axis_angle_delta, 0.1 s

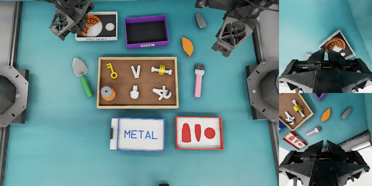R 124 -248 152, 0 0 -100, 82 -57 0, 12. L 230 200 41, 1 0 -100, 77 -64 0, 4. Camera -128 -3 673, 20 0 -98, -2 -100 0

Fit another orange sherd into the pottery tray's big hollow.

right position: 0.0 0.0 0.0; rotation: 0.42 0.61 -0.67 0.1; gripper: 1.1
left position: 0.0 0.1 -0.6; rotation: 0.70 0.51 -0.49 0.2; gripper: 0.0
